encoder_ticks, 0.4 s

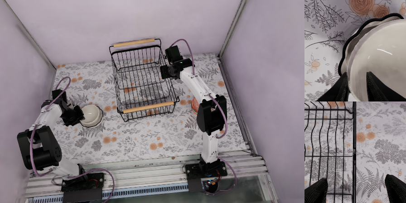R joints 17 114 106 -48 5 7, 498 -178 188, 55 7 -83, 13 -99 0, 70. L joints 11 95 62 -48 12 -19, 316 329 69, 19 -17 -97, 45 -86 24, 23. Camera -128 -38 1000, 48 -3 -87, -9 -100 -2
2238,3345,3253,1507,2108,2129,70,2168,3131,2754,1502,2179,1836,23

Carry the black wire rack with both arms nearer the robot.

2238,3345,3253,1507,2108,2129,70,2128,3112,2827,1418,2148,1820,40
